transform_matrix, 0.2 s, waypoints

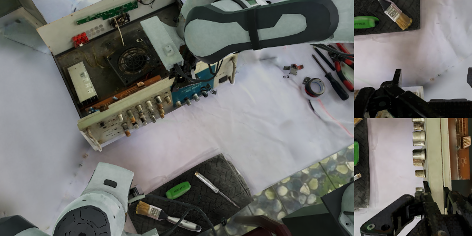R 492 -37 168, -17 39 -91, 98 2 -17, 19. L 282 215 200, 20 1 -98, -2 100 1, 88. Camera 168 108 974, 28 -14 -95, -43 -90 0
right matrix: 0.046 0.985 -0.166 0.492 0.921 0.023 0.389 -0.037 0.387 -0.171 -0.906 0.168; gripper: 0.019
left matrix: -0.979 -0.020 0.202 0.282 -0.018 1.000 0.009 0.215 -0.202 0.005 -0.979 0.200; gripper: 0.088

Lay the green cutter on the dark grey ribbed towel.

right matrix: 0.022 0.994 -0.109 0.481 0.917 0.024 0.398 -0.036 0.398 -0.109 -0.911 0.162; gripper: 0.000
left matrix: -0.978 -0.018 0.206 0.282 -0.017 1.000 0.006 0.216 -0.206 0.002 -0.979 0.201
